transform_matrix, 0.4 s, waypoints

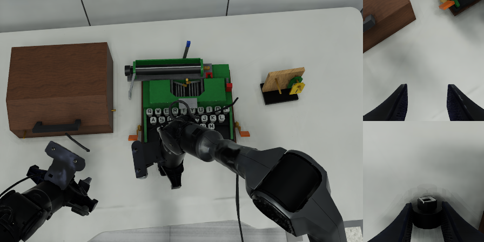R 275 6 14, -3 17 -98, 99 14 0, 26. L 229 185 140, 46 -19 -86, -53 -84 -9, 36. Camera 23 -17 946, 37 -2 -93, -7 -100 0
right matrix: -0.139 0.990 -0.028 0.275 0.975 0.141 0.172 0.006 0.174 -0.003 -0.985 0.014; gripper: 0.026
left matrix: 0.712 -0.528 0.463 0.229 -0.500 -0.844 -0.193 0.185 0.493 -0.094 -0.865 0.140; gripper: 0.036

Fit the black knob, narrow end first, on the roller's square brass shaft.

right matrix: -0.136 0.991 -0.017 0.292 0.975 0.137 0.173 -0.012 0.174 0.007 -0.985 0.086; gripper: 0.015
left matrix: 0.711 -0.529 0.464 0.229 -0.502 -0.843 -0.192 0.185 0.493 -0.096 -0.865 0.140; gripper: 0.037
